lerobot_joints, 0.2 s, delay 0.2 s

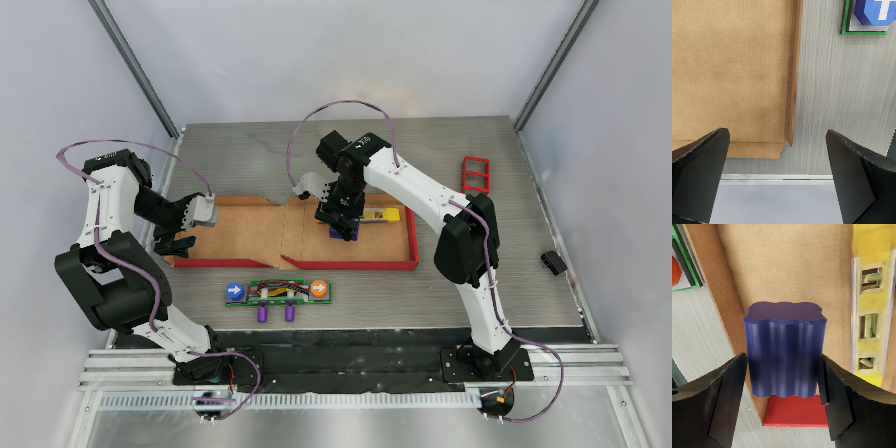R joints 41 126 120 -74 -15 -36, 311 6 117, -6 30 -95, 98 -18 -11, 55. L joints 22 95 83 -87 22 114, 270 378 135, 0 -41 -91, -100 -1 1, 80. Camera -112 24 853, 50 1 -87, -1 -100 -2
{"right_j1.pos": 41.5, "right_j2.pos": 125.7, "right_j3.pos": 120.0, "right_j4.pos": -74.2, "right_j5.pos": -15.0, "right_j6.pos": -35.6, "right_grip.pos": 59, "left_j1.pos": 21.7, "left_j2.pos": 95.5, "left_j3.pos": 83.1, "left_j4.pos": -86.6, "left_j5.pos": 22.4, "left_j6.pos": 113.7, "left_grip.pos": 86}

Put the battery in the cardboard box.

{"right_j1.pos": 46.2, "right_j2.pos": 133.1, "right_j3.pos": 134.8, "right_j4.pos": -81.2, "right_j5.pos": -17.5, "right_j6.pos": -35.1, "right_grip.pos": 15, "left_j1.pos": 21.7, "left_j2.pos": 95.5, "left_j3.pos": 83.1, "left_j4.pos": -86.6, "left_j5.pos": 22.4, "left_j6.pos": 113.7, "left_grip.pos": 86}
